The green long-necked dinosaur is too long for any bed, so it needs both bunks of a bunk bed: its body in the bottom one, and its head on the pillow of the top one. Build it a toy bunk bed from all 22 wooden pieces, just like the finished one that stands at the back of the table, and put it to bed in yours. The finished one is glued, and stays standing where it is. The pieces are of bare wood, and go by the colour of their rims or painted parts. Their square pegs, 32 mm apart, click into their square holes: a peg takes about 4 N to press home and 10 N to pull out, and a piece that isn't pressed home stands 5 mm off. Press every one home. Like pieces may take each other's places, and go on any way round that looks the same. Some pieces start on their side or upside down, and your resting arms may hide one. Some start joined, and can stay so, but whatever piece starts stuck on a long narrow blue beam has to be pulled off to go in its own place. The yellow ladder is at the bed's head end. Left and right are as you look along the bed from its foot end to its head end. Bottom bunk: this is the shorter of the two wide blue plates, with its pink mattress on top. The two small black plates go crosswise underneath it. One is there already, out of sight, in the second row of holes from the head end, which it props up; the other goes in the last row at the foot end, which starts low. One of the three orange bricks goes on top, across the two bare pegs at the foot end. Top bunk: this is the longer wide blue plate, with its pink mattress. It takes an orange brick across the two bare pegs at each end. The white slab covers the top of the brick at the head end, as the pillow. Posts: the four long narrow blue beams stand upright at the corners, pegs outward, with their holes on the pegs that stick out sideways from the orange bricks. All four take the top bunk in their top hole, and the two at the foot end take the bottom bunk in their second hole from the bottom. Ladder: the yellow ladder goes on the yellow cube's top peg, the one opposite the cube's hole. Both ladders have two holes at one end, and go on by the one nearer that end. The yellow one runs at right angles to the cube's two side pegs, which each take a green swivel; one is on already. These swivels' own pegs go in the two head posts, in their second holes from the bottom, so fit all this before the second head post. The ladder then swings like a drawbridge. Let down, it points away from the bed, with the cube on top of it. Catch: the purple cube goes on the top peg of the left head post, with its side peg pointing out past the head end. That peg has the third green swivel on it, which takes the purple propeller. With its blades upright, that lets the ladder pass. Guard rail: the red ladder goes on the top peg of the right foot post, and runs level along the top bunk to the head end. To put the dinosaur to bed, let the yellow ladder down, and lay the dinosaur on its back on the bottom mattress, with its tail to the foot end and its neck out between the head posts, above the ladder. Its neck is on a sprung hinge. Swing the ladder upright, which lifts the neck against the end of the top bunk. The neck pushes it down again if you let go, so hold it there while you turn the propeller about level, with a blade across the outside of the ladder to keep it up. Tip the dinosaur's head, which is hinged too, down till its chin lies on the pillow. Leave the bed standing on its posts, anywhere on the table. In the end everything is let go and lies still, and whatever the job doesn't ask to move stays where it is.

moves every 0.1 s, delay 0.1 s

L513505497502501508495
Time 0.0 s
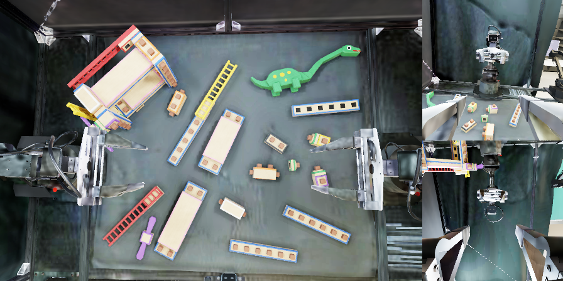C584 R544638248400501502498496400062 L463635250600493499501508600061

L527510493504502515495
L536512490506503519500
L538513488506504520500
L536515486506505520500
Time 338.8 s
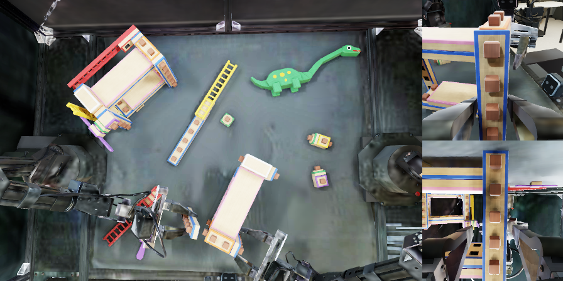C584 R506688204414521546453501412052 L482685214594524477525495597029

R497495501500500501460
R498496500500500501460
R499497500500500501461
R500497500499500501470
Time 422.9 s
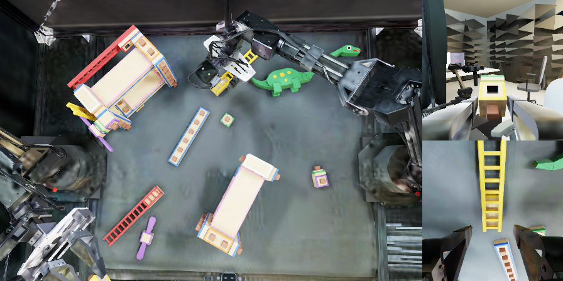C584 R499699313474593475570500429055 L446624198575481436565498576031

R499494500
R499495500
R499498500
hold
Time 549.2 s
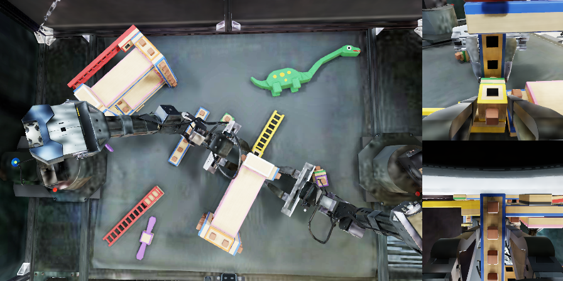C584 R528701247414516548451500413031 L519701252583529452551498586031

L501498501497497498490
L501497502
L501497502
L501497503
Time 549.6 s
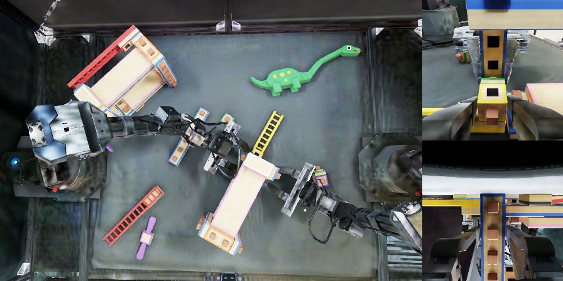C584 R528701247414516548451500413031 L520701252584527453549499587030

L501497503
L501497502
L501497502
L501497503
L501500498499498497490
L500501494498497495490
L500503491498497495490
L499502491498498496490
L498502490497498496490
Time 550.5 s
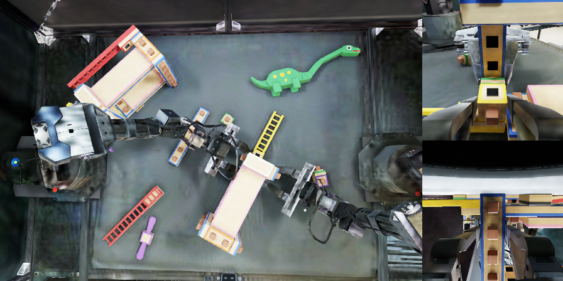C584 R528701247414516548451500413031 L520701251587523455546497589030

L498503488497497496490
L497503488497498497490
L498501488499501502490
L499500489502504506490
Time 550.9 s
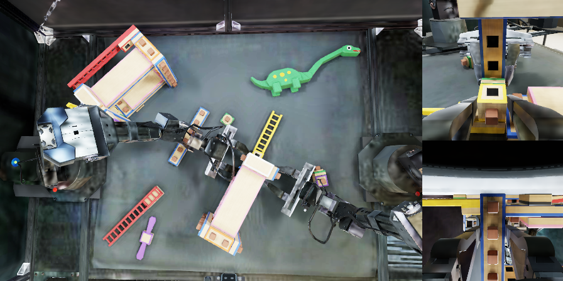C584 R528701247414516548451500413031 L520702251589519458543497590030

L499501488502505504490
L498502489501505500490
L498502489500505498490
L499502489500504499490
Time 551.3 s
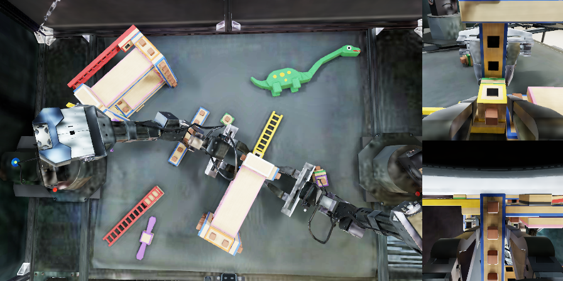C584 R528701247414516548451500413031 L520701251588521457544499590030

L498502489500504499490
L498502489500503499490
L498502488501504499490
L499501489501503500490
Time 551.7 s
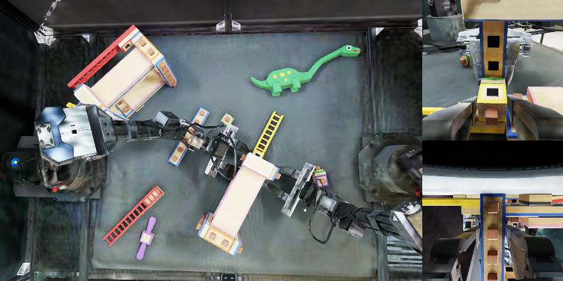C584 R528701247414516548451500413031 L520702251588521457545498590030

L498502489501503500490
L498502489500503500490
L497502491500503500490
R498499499 L497501494500504500490
L497501496501503500490
L496501498501503500490
L495502500
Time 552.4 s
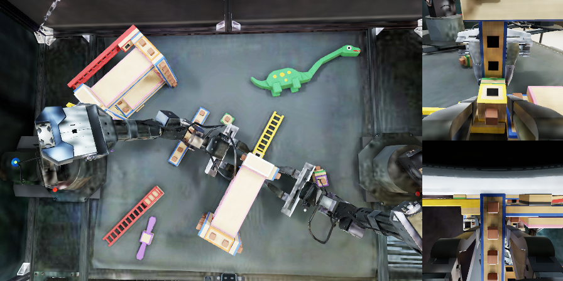C584 R528701247414516548451500413031 L520701251587521456545498589030

L495501501
L495502500
L495502500
L496501500
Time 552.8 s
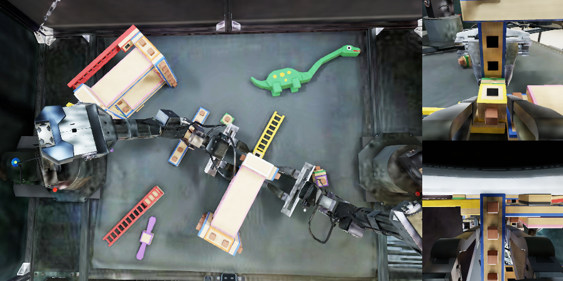C584 R528701247414516548452500412031 L520701252587521455547497588030

L496502500
L496502500
L496502500
L497502500
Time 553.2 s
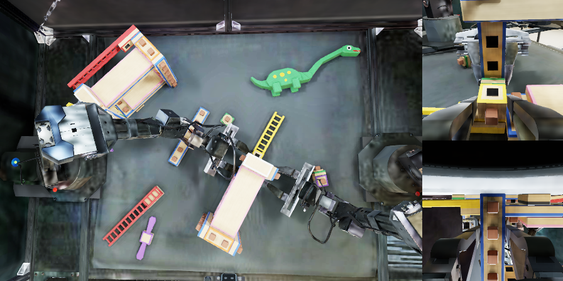C584 R528700247413516547452500412031 L520701251586521454547497588030

L497502500
L498501501
L498501500
L498501501
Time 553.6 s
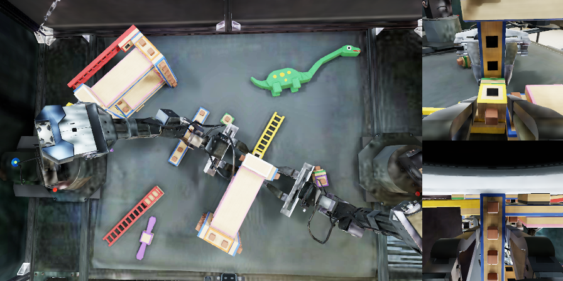C584 R528700247413516547452500412031 L520701251586520454548497588030

L498501501
L499502499
L499503497
L499503497
L499503498
L499503497
L499503497
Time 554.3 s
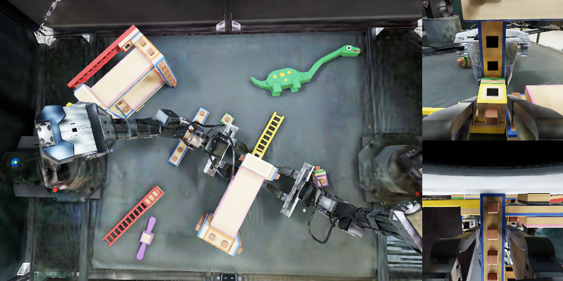C584 R528700247413516547452500412031 L520701251587520454547497588030

L499503497
L499503497
L499503497
L499503497
L499503497
L499503497500500501524
L499503497500500501524
L499503497500500501520
L499504496
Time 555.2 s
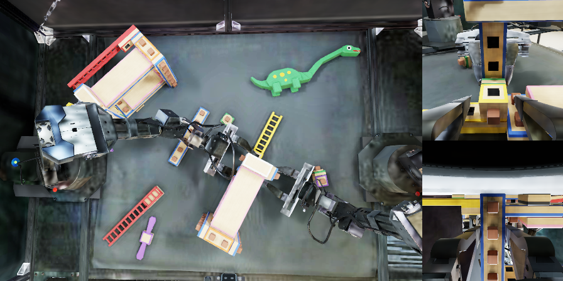C584 R528701247414516548452500412031 L520701252587520455547498588053

L499502496
L499502497
L500502497
L493500502
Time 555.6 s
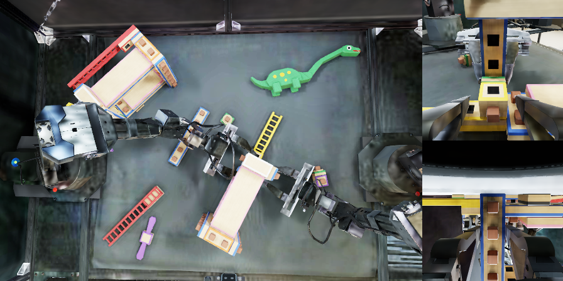C584 R528701247414516548452500412031 L519702252587520455546498589053

L486497507
L480496510
L478494514
L477494520503499499500
L478492524504497499500
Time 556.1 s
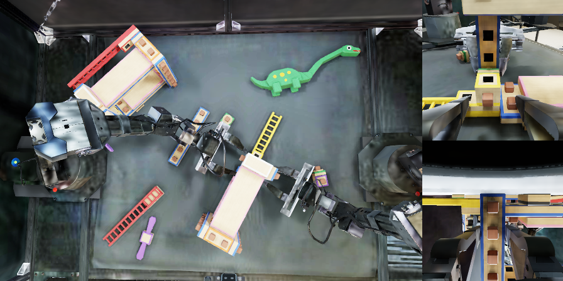C584 R528701247414516547452500412031 L513702253586522454547498588053

L493496530510494500500
L509501534515492501500
L512502524512494501500
L518500526513493501500
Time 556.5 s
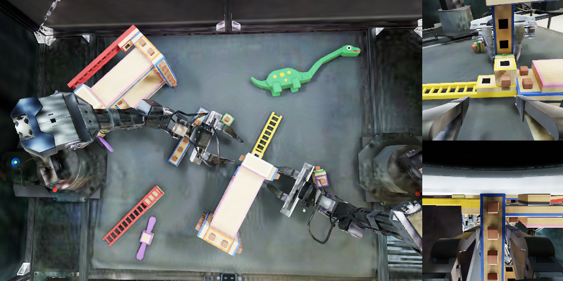C584 R528701247414516547452500412031 L510703263588530463542488590053

L523499531515491501500
L527498536518489502500
L529498537518489503500
L522495525513493502500
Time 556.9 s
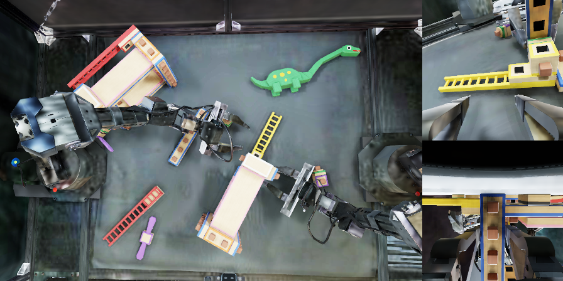C584 R528701247414516547452500412031 L517705275590539481532471590053

L520495526513492503500
L522496531515491504500
L518495524511493503500
L516495524510493504500
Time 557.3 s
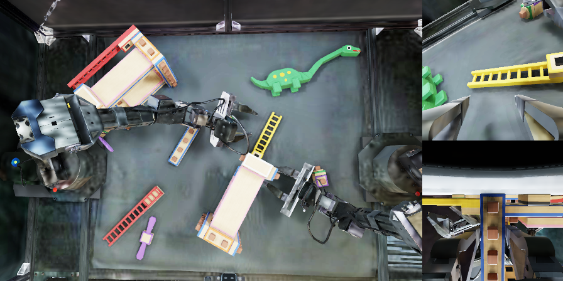C584 R528701247414516547452500412031 L522705283589546494527460588053

L517496528512491506500
L518495533514489510500
L517495533514489512500
L513494531513489514500
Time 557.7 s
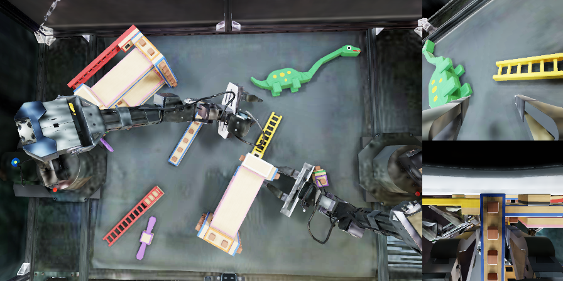C584 R528701247414516547452500412031 L526705294583554511523449583053

L511493529512489515500
L507493524510490517500
L504493520509491518500
L500493512506493519500
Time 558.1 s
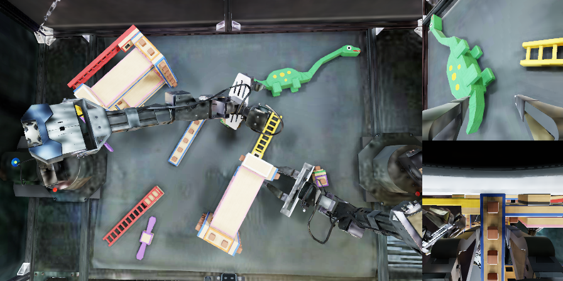C584 R528701247414516547452500412031 L527704304565570531526442577053

L497493506504494520500
L494492500501495521500
L492492495500496521500
L490491490498497521500
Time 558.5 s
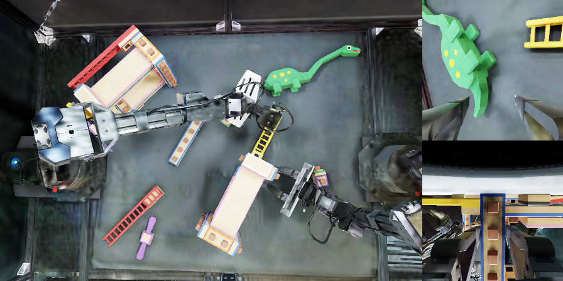C584 R528701247414516547452500412031 L523704305542584536537449577053

L488491487497498521500
L487489482496499521500
L485489480496500521500
L484486477495502521500
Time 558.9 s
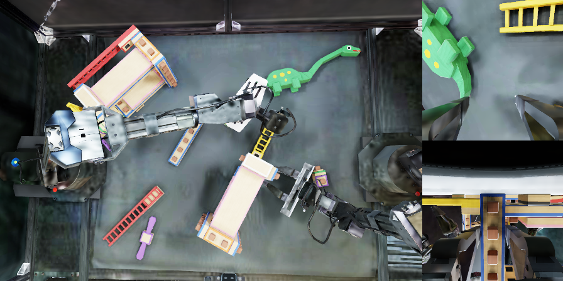C584 R528701247414516547452500412031 L518702300519593532547463580053

L483484476494502521500
L484482477494502518500
L486482480494502514500
L489484483495502511500
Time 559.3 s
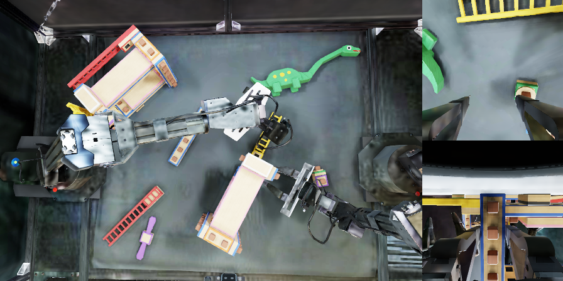C584 R528701247414516547452500412031 L510698291493597523557485580053

L493486489497501507500
L495492491498501505500
L497496493499502504500
L497497495499501503500
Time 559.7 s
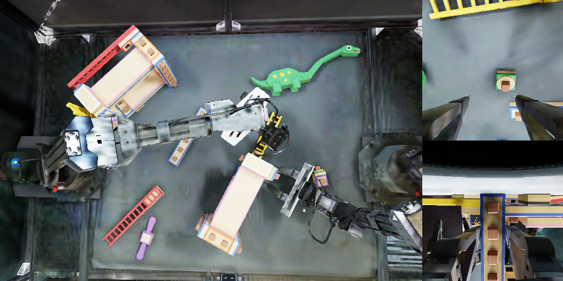C584 R528701247414516547452500412031 L507697287484597519560494580053

L497497496499501503500
L497497496499501502500
L497498495499501503500
L498498496499501502500
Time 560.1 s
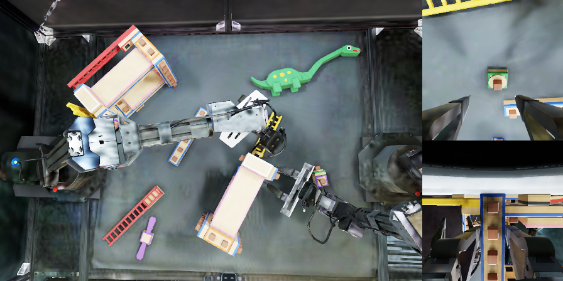C584 R528701247414516547452500412031 L505697286481597517561498579053

L499498497
L502496499
L502496500
L502496500
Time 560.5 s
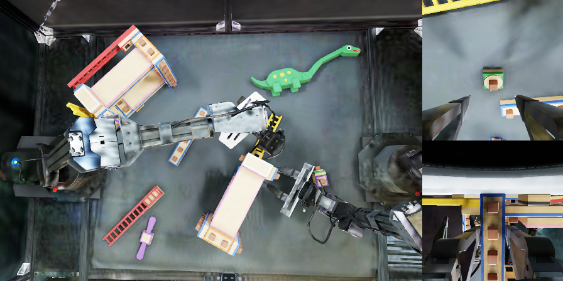C584 R528701247414516547452500412031 L504698285479596516561501579053

L502496500
L502496500
L502496500
L502496500
L502497500
L501497501
L501498501
L501498500
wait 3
L498509502
L496517504
L495517504
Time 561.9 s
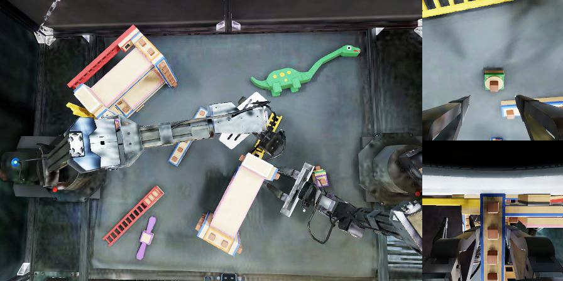C584 R528701247414516547452500412031 L505699285480597516562499579053

L494517504
L493517505
L492517505
L492516506
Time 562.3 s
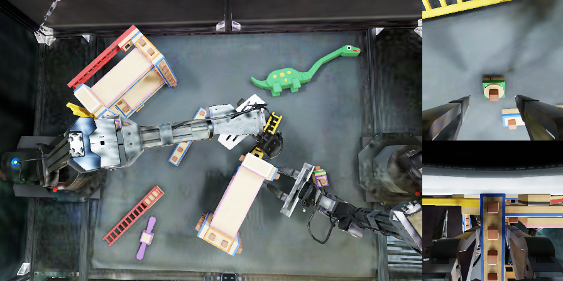C584 R528701247414516547452500412031 L504704285481597517563499578053

L493513506
L494512506
L494513506
L492514505
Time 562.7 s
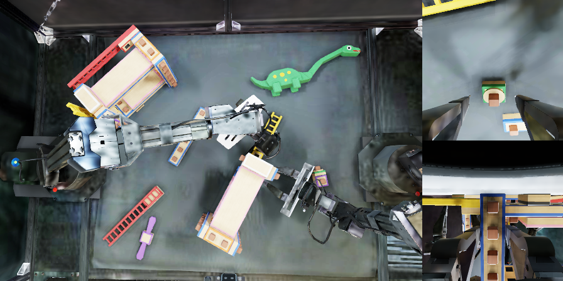C584 R528701247414516547452500412031 L504706286482597517563499578053

L492515506499498503500
L492513505499498503500
L493512505500498503500
L494509504
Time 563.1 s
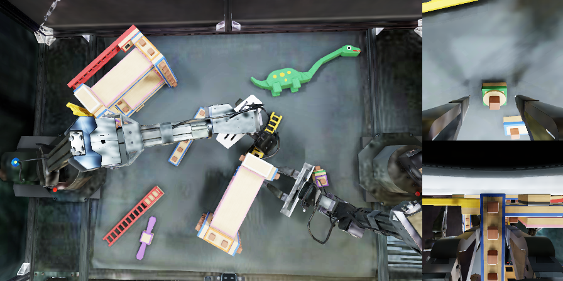C584 R528701247414516547452500412031 L504708286481597517563499578053

L494509503
L494509503
L494509503
L496507503
L497504503499499501460
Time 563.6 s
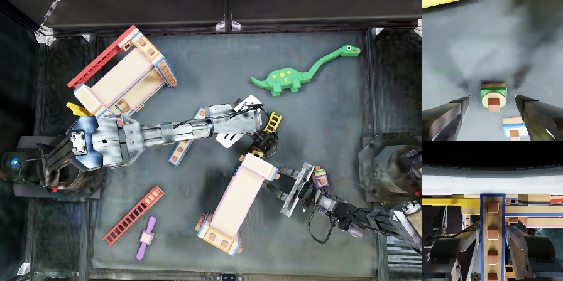C584 R528701247414516547452500412031 L503709287480597517562500578053

L498502501499499500460
L499501500500500500460
L499500500500500500471
L499501499500500500471
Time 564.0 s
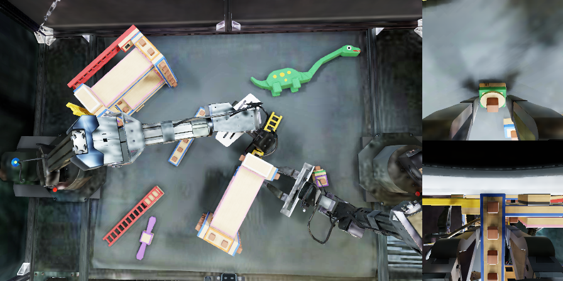C584 R528701247414516547452500412031 L502710287479596516562500579030

L499501499500500500471
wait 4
L500491499
L500482500
L502470501501500499490
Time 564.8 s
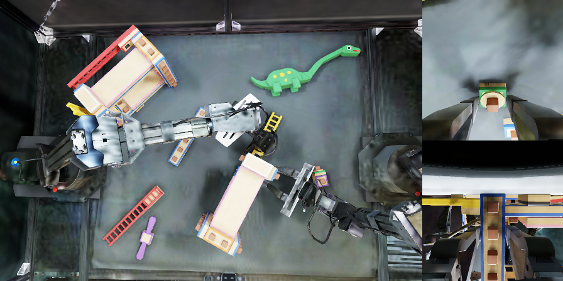C584 R528701247414516547452500412031 L501709287477596516561501579030

L506459503502500496490
L519462511507500489490
L528471519512499483490
L534480523514499480490
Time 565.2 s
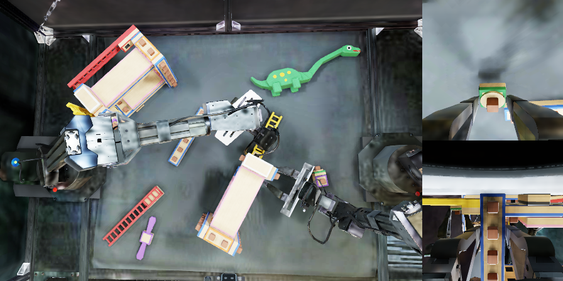C584 R528701247414516547452500412031 L504702290484596522560492580030

L537482522515500478490
L537482520514501478490
L537481517514502477490
L539476513513504477490
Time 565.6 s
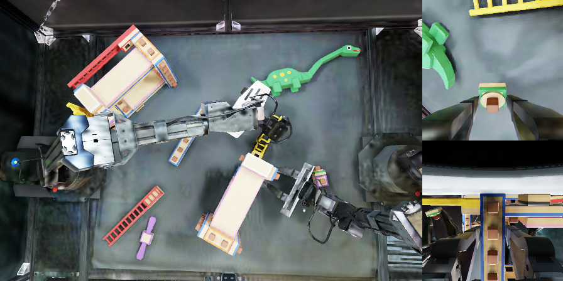C584 R528701247414516547452500412031 L515700299505592538554465577030

L539475510512505477490
L541472505510506476490
L541470502509507475490
L540468499508508475490
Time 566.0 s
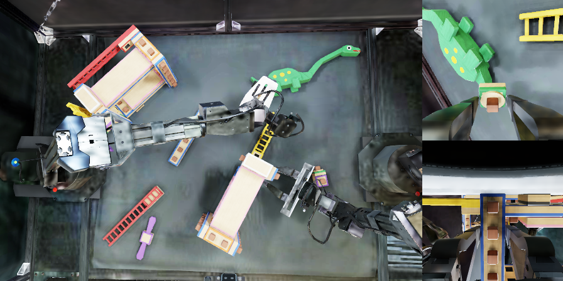C584 R528701247414516547452500412031 L527696304530582549545443569030

L539466497507509475490
L537467493505511476490
L535467492504512476490
L531469491501512476490
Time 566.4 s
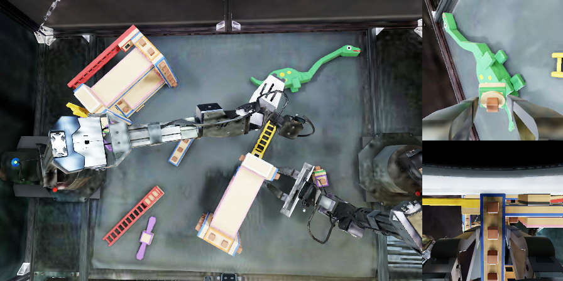C584 R528701247414516547452500412031 L538691304552570550536430561030

L527470490499513476490
L521473490496514478490
L517477489494515480490
L510482486490515483490
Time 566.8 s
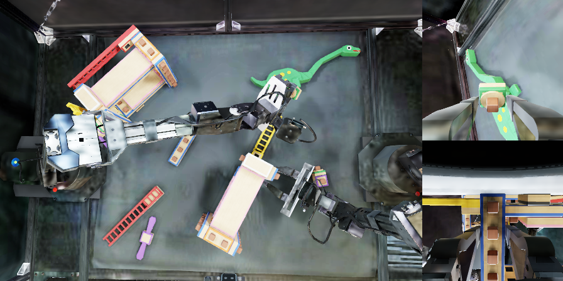C584 R528701247414516547452500412031 L547687301576553536525424559030

L504486483488516485490
L496493481485516489490
L491496481483515491490
L484501480483516496490
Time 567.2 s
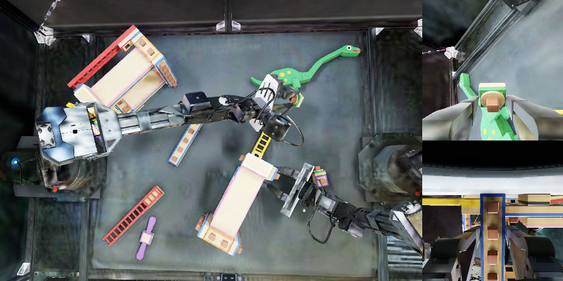C584 R528701247414516547452500412031 L546688295587547513527432568030

L481502479483515498490
L477503478482515500490
L474504478481514502490
L471504478481513504490
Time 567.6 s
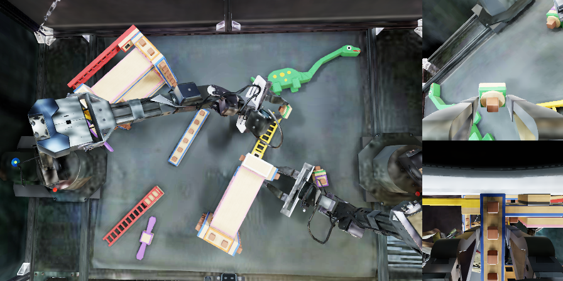C584 R528701247414516547452500412031 L539694288587548487540449576030

L469504478482512505490
L467504477482512506490
L466503477482511507490
L477499485489507505490
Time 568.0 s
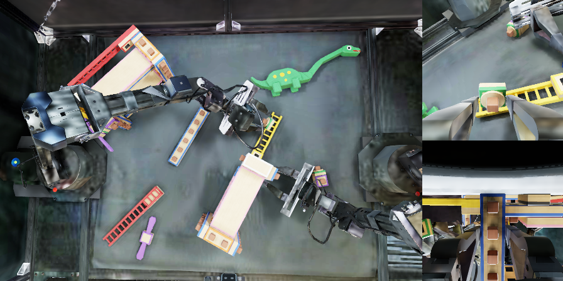C584 R528701247414516547452500412031 L527699280579550464554472579030

L477498486489507505490
L472499482487508507490
L477498485489506505490
L479496483491505505490
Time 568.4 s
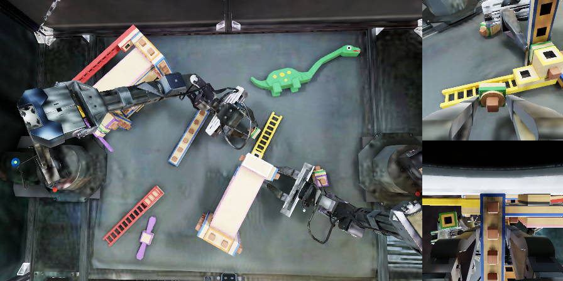C584 R528701247414516547452500412031 L519701275572550452561487578030

L479496479491505505490
L479495477492505505490
L487495484495503503490
L493494484497502500490
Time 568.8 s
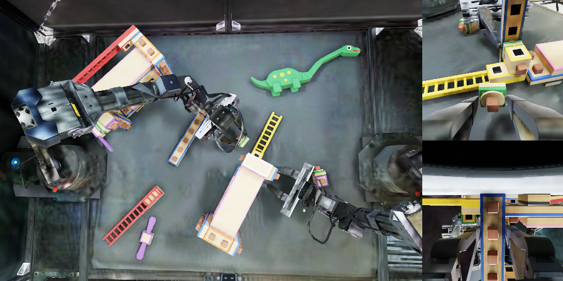C584 R528701247414516547452500412031 L512702270566550444565500576030

L496494482
L498493481
L499493481
L500495486
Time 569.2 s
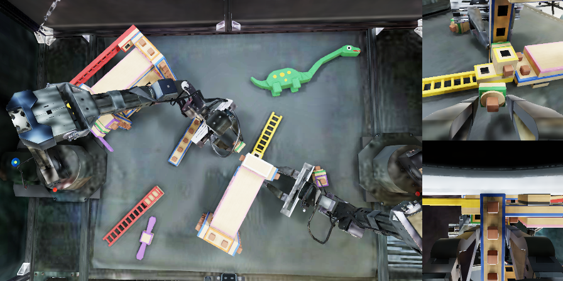C584 R528701247414516547452500412031 L509702265565549442566502575030

L501494488
L501494489
L500494487
L500495487
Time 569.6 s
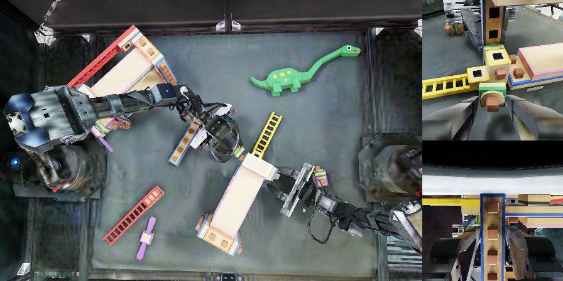C584 R528701247414516547452500412031 L509702262565549442566502575030

L501495489
L501495492
L502495494
L502494495
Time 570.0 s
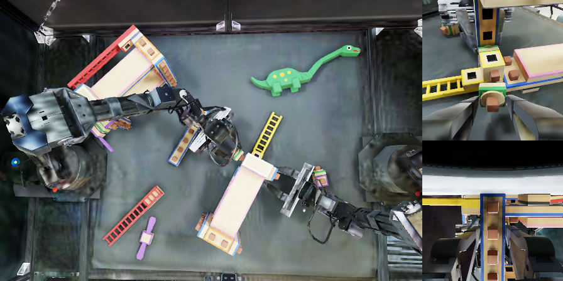C584 R528701247414516547452500412031 L508702260565549442566502575030

L502495495
L502495496
L502496496
L501497497
